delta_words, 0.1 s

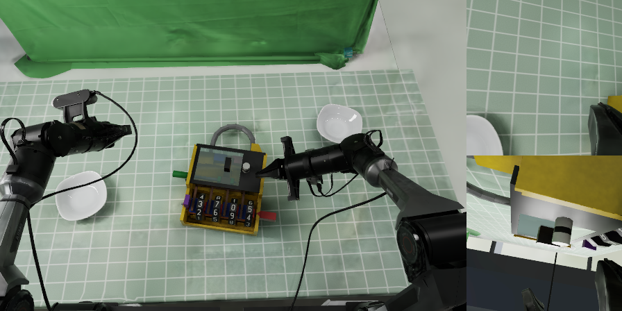R 71 735 308, -82 57 4, 8 18 -98, 0. L -262 657 373, 17 82 54, 97 -24 8, 0. Camera 860, 0 90 44, 100 0 0

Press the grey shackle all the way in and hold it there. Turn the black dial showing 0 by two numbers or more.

R left 5 up 5 near 1 tipaway 5 ccw 3 tipright 5 L right 30 down 7 away 30 tipnear 3 cw 2 tipright 5
